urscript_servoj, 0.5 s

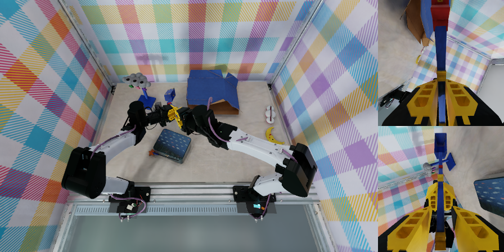R joints 53 84 63 0 3 106, 294 56 253, 62 69 -37, -43 -10 -90, 35. L joints -17 82 42 31 48 -109, 339 72 232, 42 -90 -11, 43 9 90, 11. Camera -109 0 850, 51 1 -86, 0 -100 -2
servoj([0.9266, 1.4699, 1.0945, -0.0084, 0.0609, 1.8456]) # right
rq_move(160) # right
servoj([-0.2887, 1.4371, 0.7322, 0.5417, 0.8329, -1.8950]) # left
rq_move(226) # left

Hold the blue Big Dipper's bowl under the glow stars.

servoj([0.9265, 1.4680, 1.0896, 0.0067, 0.0591, 1.8459]) # right
rq_move(255) # right
servoj([-0.2887, 1.4371, 0.7322, 0.5408, 0.8332, -1.8938]) # left
rq_move(255) # left
